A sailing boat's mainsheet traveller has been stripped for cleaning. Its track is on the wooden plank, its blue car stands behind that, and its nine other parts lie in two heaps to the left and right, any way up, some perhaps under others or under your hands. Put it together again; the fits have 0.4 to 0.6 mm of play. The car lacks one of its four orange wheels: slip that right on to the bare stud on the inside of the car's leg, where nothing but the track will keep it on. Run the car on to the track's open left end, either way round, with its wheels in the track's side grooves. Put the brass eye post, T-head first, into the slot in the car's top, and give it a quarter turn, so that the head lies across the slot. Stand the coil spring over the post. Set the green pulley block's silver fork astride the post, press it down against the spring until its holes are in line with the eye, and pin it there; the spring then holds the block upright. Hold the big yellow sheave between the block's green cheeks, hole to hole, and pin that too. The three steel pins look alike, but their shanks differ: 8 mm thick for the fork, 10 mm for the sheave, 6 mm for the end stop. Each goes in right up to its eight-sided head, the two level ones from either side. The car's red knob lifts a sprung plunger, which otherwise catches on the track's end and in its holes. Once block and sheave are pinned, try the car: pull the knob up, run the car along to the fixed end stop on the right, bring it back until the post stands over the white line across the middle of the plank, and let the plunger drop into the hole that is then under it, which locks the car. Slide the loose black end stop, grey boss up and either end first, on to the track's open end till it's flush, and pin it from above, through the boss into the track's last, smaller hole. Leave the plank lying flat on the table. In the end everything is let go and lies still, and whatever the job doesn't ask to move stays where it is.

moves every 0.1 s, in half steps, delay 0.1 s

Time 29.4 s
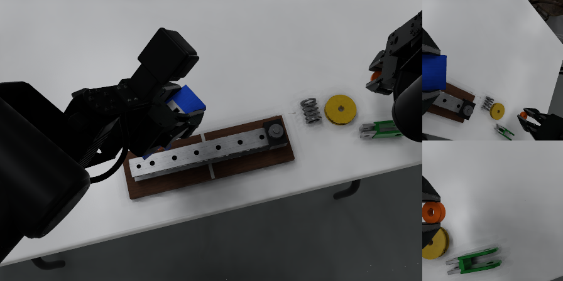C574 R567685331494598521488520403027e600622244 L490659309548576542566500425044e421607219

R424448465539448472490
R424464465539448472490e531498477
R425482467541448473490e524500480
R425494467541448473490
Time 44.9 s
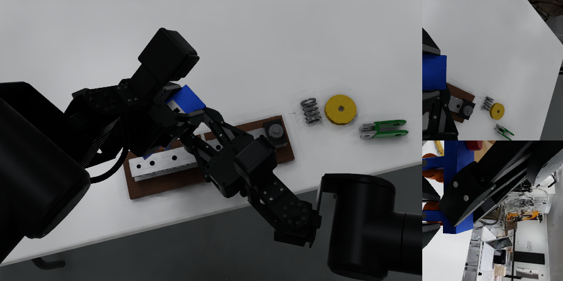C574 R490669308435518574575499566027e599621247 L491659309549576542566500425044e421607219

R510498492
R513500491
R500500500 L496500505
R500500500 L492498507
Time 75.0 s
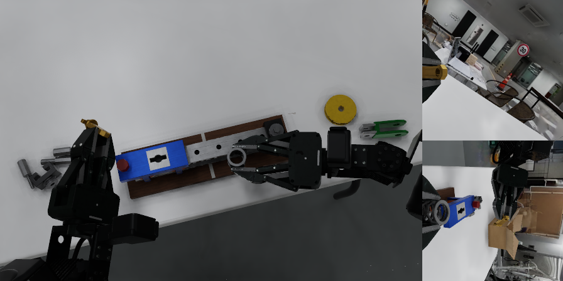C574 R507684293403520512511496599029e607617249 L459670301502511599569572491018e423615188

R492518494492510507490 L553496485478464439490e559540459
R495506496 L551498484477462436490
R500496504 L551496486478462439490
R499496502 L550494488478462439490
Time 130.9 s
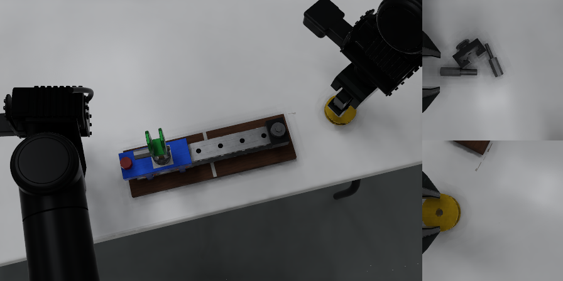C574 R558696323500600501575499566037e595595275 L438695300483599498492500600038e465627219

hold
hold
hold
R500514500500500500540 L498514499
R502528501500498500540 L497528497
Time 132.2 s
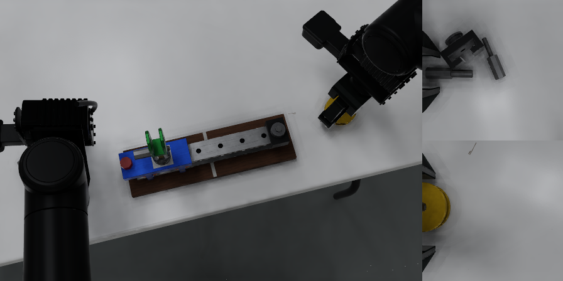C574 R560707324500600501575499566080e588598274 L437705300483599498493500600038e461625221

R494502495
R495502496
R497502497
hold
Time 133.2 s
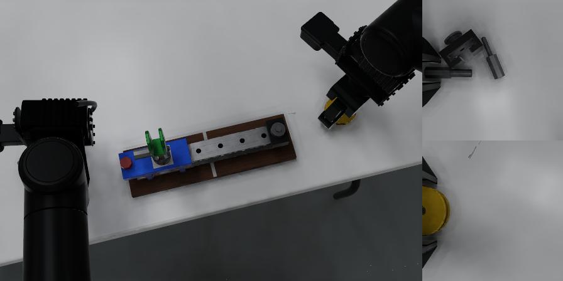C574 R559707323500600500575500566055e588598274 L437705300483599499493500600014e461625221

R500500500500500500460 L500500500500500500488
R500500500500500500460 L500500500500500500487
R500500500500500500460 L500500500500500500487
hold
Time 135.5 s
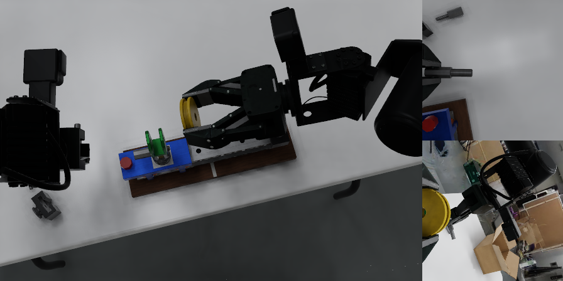C574 R484649299402512483487531594056e602610260 L448679295504598517600497490014e423607219

R444504483504490530490e408546475 L503464497502576505490
R477536498499500511490 L509466495503576503490
R497528505 L511466494503578503490
R499508502 L510468489500580504490e458410518
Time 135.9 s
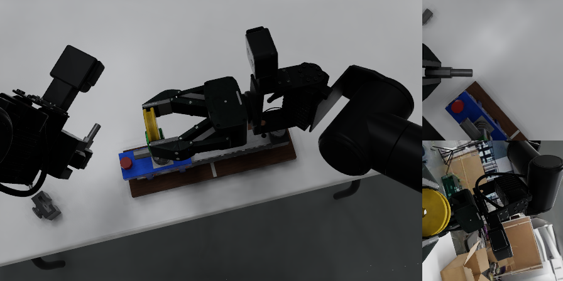C574 R477652296402499478479527594056e588617256 L450673294513598514580499440014e413592224

L507468490500576504490
L506468492503574503490
L516472494501568503490
L525476494499562502490
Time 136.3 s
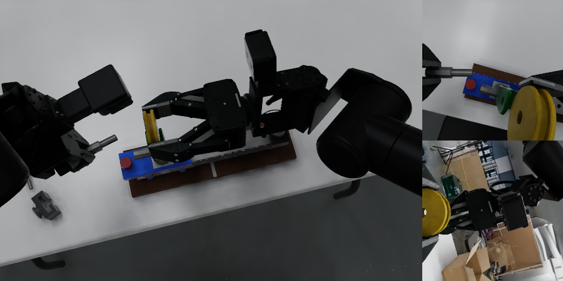C574 R477652296402499478479527594056e588618256 L453667292517598507537500407014e408579227

L539484502502536501490
L545492508502512501490
L536496508
L518498504
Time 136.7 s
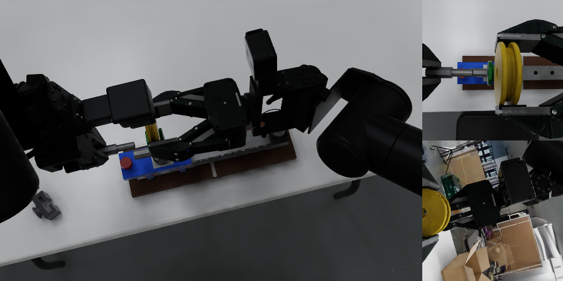C574 R477652297402499478479527594056e588618256 L460665293518598504521500402014e409576229

L505498503
L504498502
L505498503
L505498503
L504498502
hold
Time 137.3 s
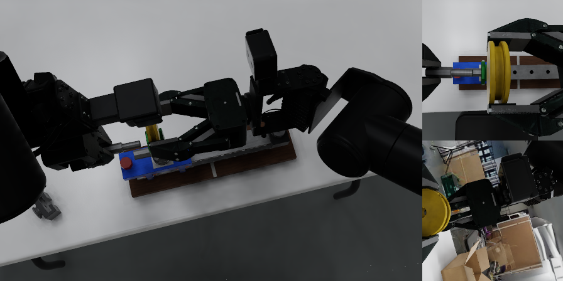C574 R477652297402499478479527594056e588618256 L460665293518598504521500402014e409577230

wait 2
R497502501
R497504501
R497508501
R498508499
R498508499
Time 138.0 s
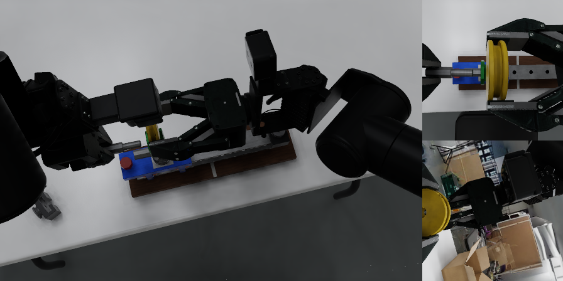C574 R477653297402499479479527594056e587618256 L461665293518598504521501402014e409577230

R499506497
R499506497
R499506497
R497506497
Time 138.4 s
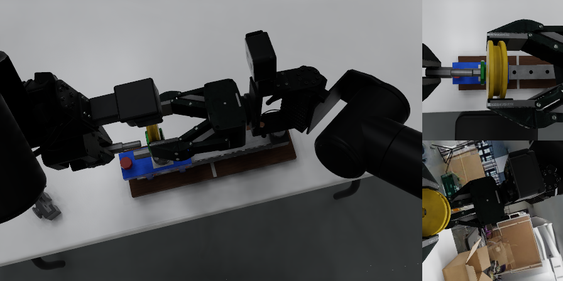C574 R477654297402499479479527594056e586618256 L461665293518598504521501402014e409577230

R497506497
R499510497
R499516497
R499514497
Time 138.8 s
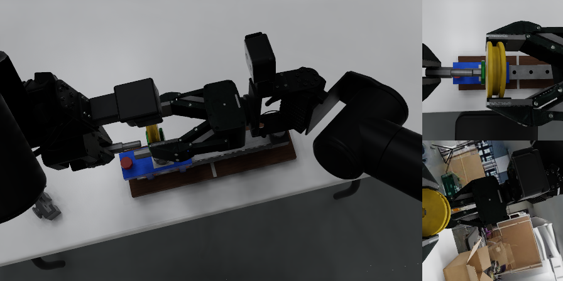C574 R477655297402499479479527594056e585618256 L461665293518598504521501402014e409577230

R497512497
R499514497
R499512497
R499514497e493496506
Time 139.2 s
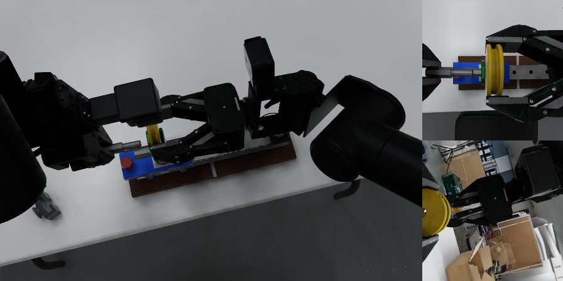C574 R477658297402499479479527594056e583618256 L461665293518598504521501402014e409577230

R499514497e491496505
R497516497
R496512498
R497514497
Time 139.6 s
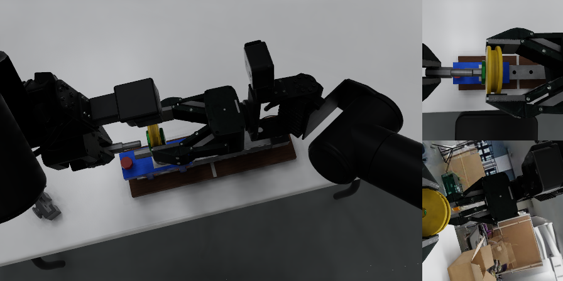C574 R477660297402498479479527594056e581618256 L461665293518598504521501402014e409577230

R499512497
R499512497
R497516497
R496512498
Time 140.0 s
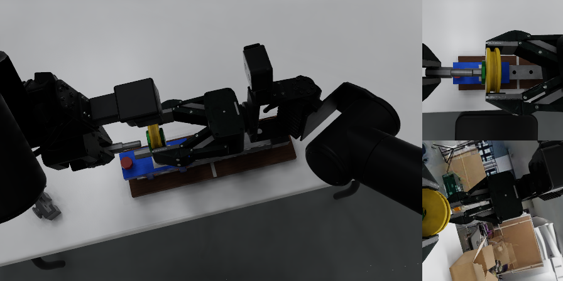C574 R477662297402499479479527594056e578618255 L461665293518598504521501402014e409577230

R498512499
R499514497
R499512497
R499506497
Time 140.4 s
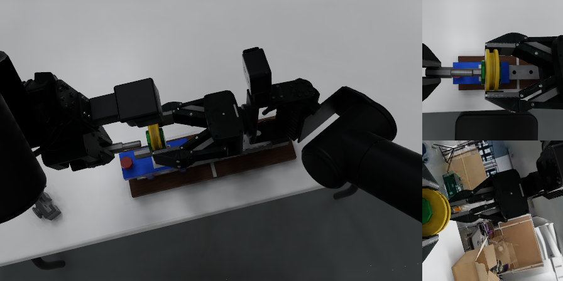C574 R477664297402499479479527594056e575619255 L461665293518598504521501402014e409577230

R499504497
hold
hold
hold
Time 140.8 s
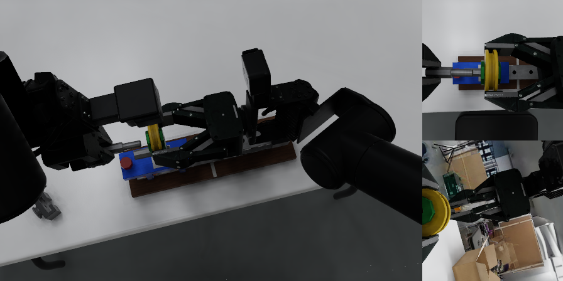C574 R476665297402499479479527594056e574619255 L461665293518598504521501402014e409577230

hold
hold
hold
R501502498499498497490
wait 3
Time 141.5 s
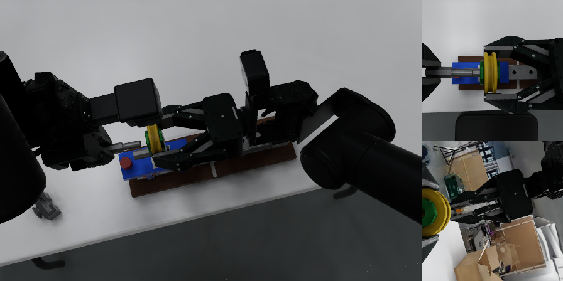C574 R476665296403499478478528594056e574619255 L461665293518598504521501402014e409577230

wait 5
R499500502
R497500501499502497490
hold
hold
hold
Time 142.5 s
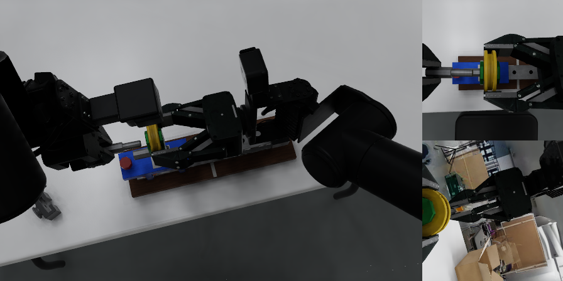C574 R476665297402500478479528594056e575618255 L461665293518598504521501402014e409577230

hold
hold
hold
hold
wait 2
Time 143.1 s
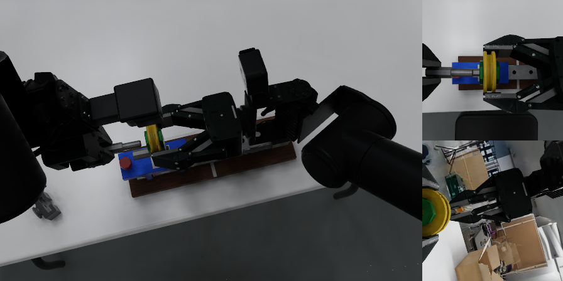C574 R476665297402501478479528594056e576618255 L461665293518598504521501402014e409577230

hold
L504500500
L506500501500498500490
L510500502
L511502501
L509504500
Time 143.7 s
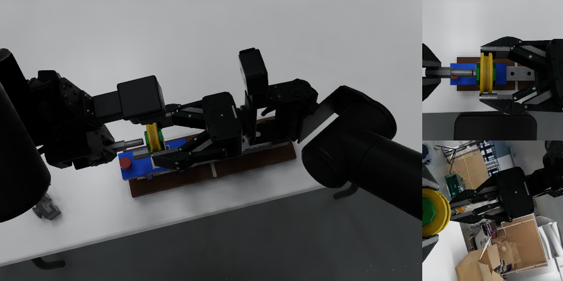C574 R476665297402501478479528594056e576618255 L462665294518598505522501402014e410577231

L507502499
L504502500
L504502500
L505502498
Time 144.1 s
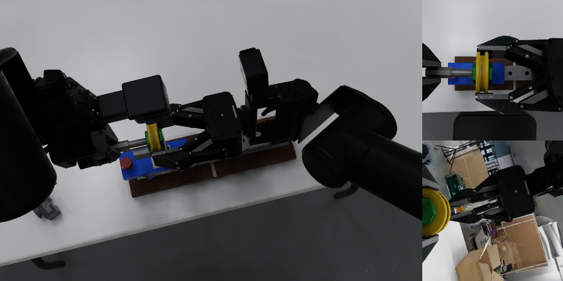C574 R476665297402501478479528594056e576618255 L463665294517598505522501402014e410577232

L507502499
L511502501
L517502501
L517502501
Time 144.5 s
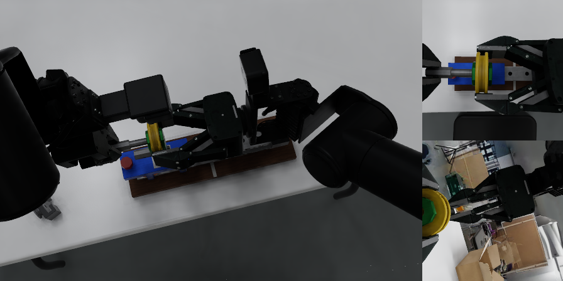C574 R477665297402501478479528594056e576618255 L464665294517598504522501402014e411577232

L514500504
L518500504
L518498504
L518498504
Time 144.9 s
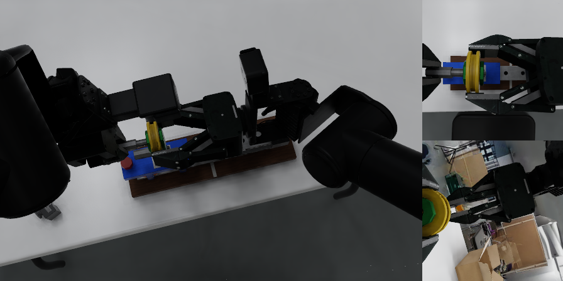C574 R476665297402500478479528594056e576618255 L466665295517598504522501402014e412578234

L516500503
L514500502
L512500503
L514500504
